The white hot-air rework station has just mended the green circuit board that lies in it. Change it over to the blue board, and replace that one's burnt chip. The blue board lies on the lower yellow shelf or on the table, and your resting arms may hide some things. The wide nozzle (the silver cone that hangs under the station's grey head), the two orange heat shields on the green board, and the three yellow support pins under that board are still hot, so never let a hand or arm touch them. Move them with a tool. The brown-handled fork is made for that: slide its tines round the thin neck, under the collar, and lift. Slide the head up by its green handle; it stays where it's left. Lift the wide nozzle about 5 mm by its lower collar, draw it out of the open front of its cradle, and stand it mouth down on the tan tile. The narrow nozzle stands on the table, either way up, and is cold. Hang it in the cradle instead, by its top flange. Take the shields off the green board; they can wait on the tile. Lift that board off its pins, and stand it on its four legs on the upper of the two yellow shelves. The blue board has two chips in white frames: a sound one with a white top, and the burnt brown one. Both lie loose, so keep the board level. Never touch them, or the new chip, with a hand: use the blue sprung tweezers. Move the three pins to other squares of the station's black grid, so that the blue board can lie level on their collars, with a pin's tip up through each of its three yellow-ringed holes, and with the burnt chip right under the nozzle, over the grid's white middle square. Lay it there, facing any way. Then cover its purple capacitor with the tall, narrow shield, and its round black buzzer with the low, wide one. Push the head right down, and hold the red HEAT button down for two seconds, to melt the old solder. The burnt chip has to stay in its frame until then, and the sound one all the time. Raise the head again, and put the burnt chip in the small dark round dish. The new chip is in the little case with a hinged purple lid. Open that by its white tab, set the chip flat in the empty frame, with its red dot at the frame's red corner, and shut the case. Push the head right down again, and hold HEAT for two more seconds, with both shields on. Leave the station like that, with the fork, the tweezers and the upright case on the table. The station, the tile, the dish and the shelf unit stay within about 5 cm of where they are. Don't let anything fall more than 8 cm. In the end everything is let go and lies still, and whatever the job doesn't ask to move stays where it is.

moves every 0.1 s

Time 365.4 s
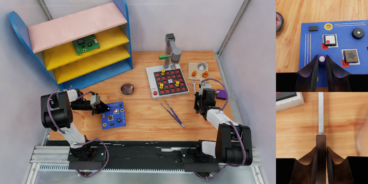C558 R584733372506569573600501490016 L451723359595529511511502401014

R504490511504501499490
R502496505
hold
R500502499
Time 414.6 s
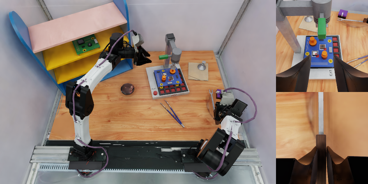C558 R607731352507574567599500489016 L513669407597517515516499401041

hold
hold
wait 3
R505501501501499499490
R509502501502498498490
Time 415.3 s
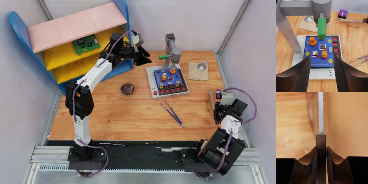C558 R607732353506573568600500491016 L513669407597517515516499401041

R510503499501499499490
R509503498501501499490
R505502498
R503501499
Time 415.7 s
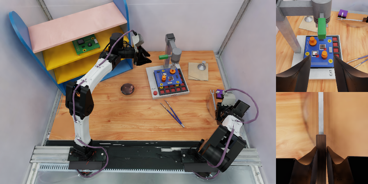C558 R610732352507573568600499490016 L513669407597517515516499401041

R501501499
R500502498
R499503498
R499503498
R499503498
R499502498
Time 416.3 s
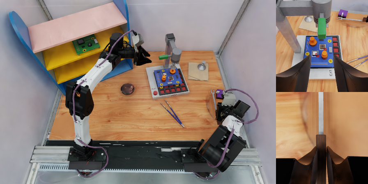C558 R610732352508572569599499490016 L513669407597517515516499401041

R499502498
hold
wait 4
R503500499
R506500499500499500490
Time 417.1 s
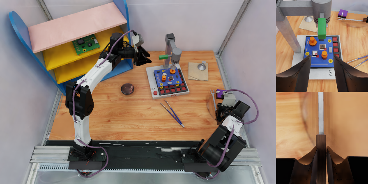C558 R611733352508573568599499490016 L513669407597517515516499401041

R508500498
R508499499500500500490
R506497501
R504495503
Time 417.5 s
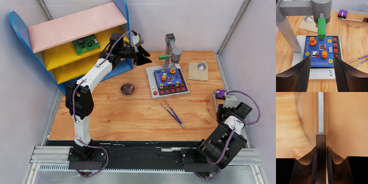C558 R612734350507573568599500489016 L513669407597517515516499401041

R503495504
R503494504
R503495504
R503494504
R503495504
R503494504
R503494504
R503495503
R501497502
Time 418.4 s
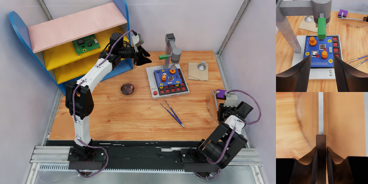C558 R613733351508573568599499489016 L513669407597517515516499401041

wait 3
R501496500501500499490
R501492501502500498490
R502489502503500497490
R502487503504500496490
R502489502503500496490
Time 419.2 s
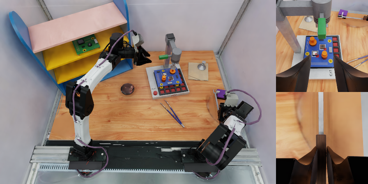C558 R613731352509571570599498489016 L513669407597517515516499401041

R501492502502500497490
R501495501
R502495501
R502495501
R502495501
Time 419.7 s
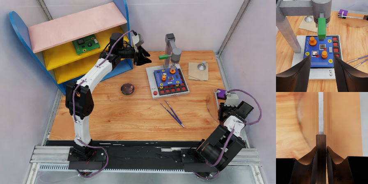C558 R613731352509571570599497489016 L513669407597517515516499401041

R502496501
R502497501
R502499501
hold
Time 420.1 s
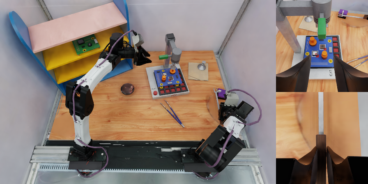C558 R613730352510570571599496489016 L513669407597517515516499401041

hold
hold
hold
hold
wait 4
